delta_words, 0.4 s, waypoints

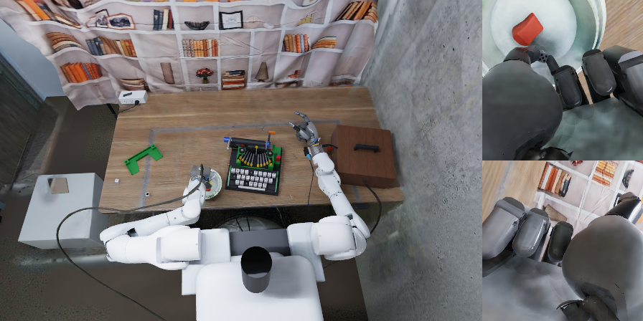R 232 1163 841, -90 -8 43, -36 -42 -84, 95, tips -60 -111 232, -64 -227 231, -14 -138 140, 5 -143 133, 20 -150 124. L -178 1294 578, -8 100 -3, -33 0 94, 11, tips -60 157 217, -61 177 217, -32 150 130, -9 154 129, 2 168 111. Camera 1332, -1 88 47, 100 1 0

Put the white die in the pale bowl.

L left 1 down 3 tipaway 0 open 11t498496502i499503501l500500500
